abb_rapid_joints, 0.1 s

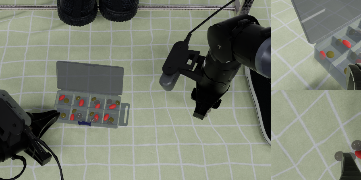R joints 24 107 -66 1 53 -40, 305 -159 40, -2 -2 -100, 90 -44 -1, 24. L joints -6 112 -10 40 -70 5, 270 144 31, 61 -65 -45, -72 -69 1, 0. Camera 12 -1 714, 42 -3 -91, -1 -100 2
T_ROB_R: MoveAbsJ [23.7,107.5,-65.7,1.2,53.3,-40.0], vmax, fine, tool0;
T_ROB_R: g_MoveTo 24.4;
T_ROB_L: MoveAbsJ [-6.2,112.1,-10.4,39.5,-70.0,4.7], vmax, fine, tool0;
T_ROB_L: g_MoveTo 0.0;

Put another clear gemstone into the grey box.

T_ROB_R: MoveAbsJ [23.9,108.3,-66.2,1.3,52.8,-39.6], vmax, fine, tool0;
T_ROB_R: g_MoveTo 25.0;
T_ROB_L: MoveAbsJ [-6.6,113.0,-10.8,38.3,-69.4,4.9], vmax, fine, tool0;
